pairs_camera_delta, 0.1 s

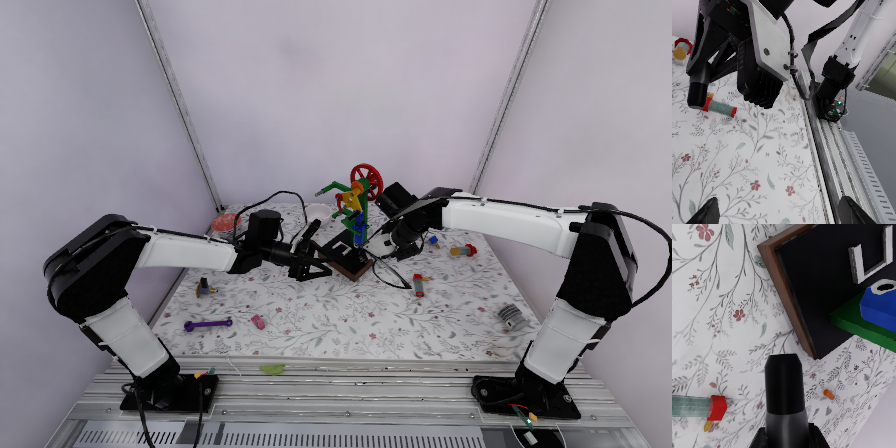R 155 76 696, -11 43 90, -37 -86 36, 21. L -19 105 621, 97 25 2, -7 34 -94, 65. Camera 666, -2 -77 -64

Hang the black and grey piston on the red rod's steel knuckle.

R: position x=-14 y=-6 z=-39 rotation rx=+5.3 ry=-1.7 rz=-13.1 grip=-21 | L: position x=+1 y=+1 z=-2 rotation rx=+0.1 ry=+0.3 rz=+0.3 grip=+1
